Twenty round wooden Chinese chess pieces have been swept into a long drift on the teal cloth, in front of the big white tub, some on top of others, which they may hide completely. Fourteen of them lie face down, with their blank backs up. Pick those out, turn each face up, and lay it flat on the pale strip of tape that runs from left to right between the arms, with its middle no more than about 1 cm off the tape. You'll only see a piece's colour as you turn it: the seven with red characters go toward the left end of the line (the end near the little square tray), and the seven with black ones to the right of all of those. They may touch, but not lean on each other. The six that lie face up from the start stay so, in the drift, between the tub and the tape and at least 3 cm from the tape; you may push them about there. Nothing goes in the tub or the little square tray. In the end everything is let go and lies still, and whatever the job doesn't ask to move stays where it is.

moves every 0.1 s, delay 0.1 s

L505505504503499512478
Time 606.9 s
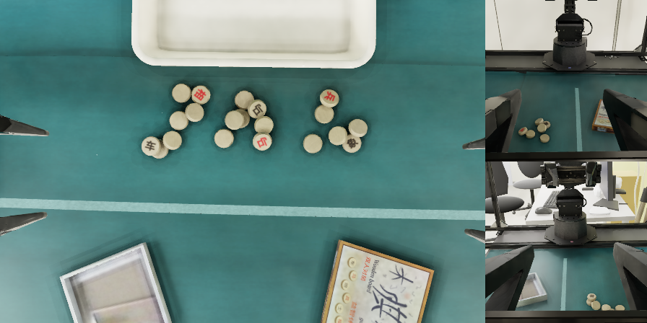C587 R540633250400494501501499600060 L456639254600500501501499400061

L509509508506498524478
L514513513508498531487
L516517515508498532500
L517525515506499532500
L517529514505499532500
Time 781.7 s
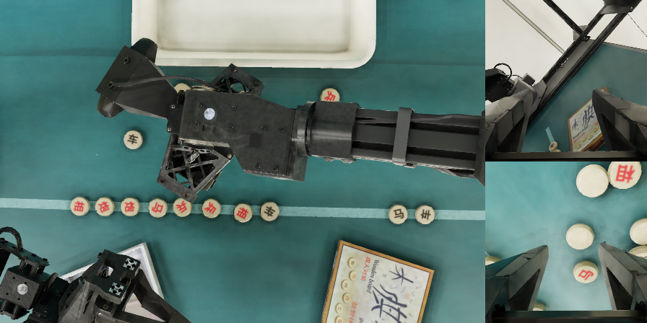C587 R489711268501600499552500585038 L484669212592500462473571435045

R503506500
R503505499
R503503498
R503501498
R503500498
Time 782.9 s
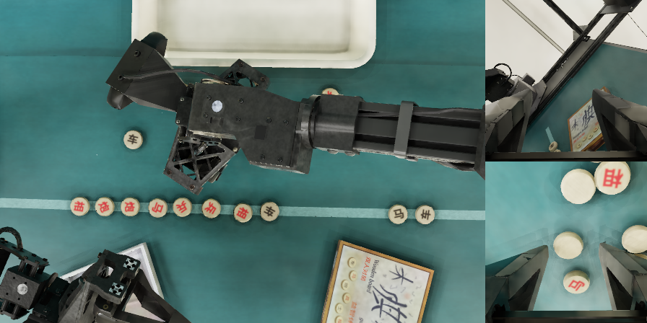C587 R490713268501600499553501585038 L484669212592500462473571435045

R500498499
R499498499
R499497499
R499497500
R499500498
R497503496
R498505496
R499507497
R500510498
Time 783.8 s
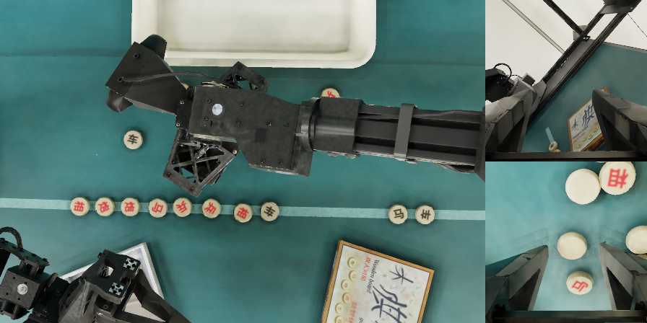C587 R489713267500600499553501585038 L484669212592500462473571435045

R501512499
R502512499
R502511498
R503512499
R503511498
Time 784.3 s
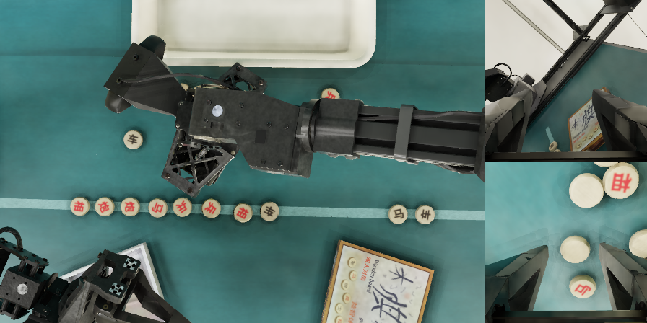C587 R489714267499600499553501585038 L484669212592500462473571435045

R503508498
R502505499
R501503501
R501502501
hold
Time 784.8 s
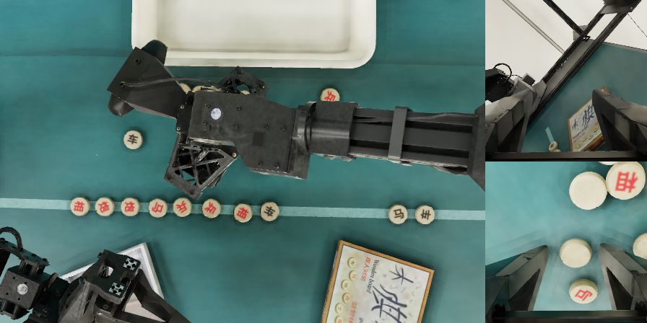C587 R489716267500600499553501585038 L484669212592500462473571435045

hold
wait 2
R500500500500500500473
R500499500500500500473
R500499500500500500484
R500500500500500500490
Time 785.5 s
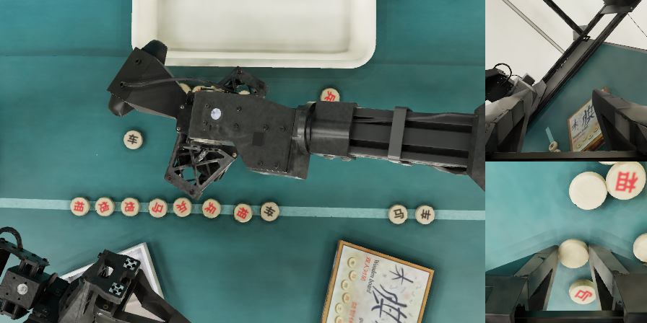C587 R489716267500600499553501585021 L484669212592500462473571435045

R500499501500500500490
R500499500500500500490
R500489500
R500477500
R498467498502502513490
R495458494503504527490
R496456490503505536490
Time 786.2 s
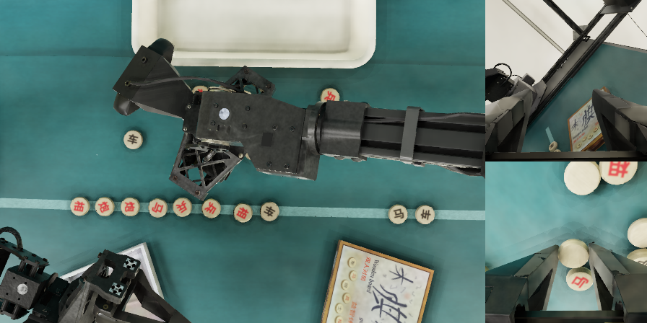C587 R491711267490600500555505584021 L484669212592500462473571435045

R499460485503504538490
R501463481501503537490
R502466479500502537490
R504469479499502537490
R505471479498502537490
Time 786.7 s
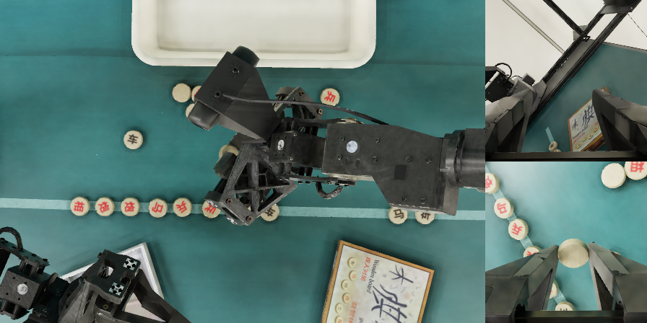C587 R491697259440580503549534581021 L484669212592500462473571435045

R504474483499502533490 L501509526500492500500
R504482485498499524490 L502510526500492500500
R505482482498496525490 L503519547500485500500
R506481479498497530490 L501524557501482501500
R507479475496499535490 L501528567501479501500
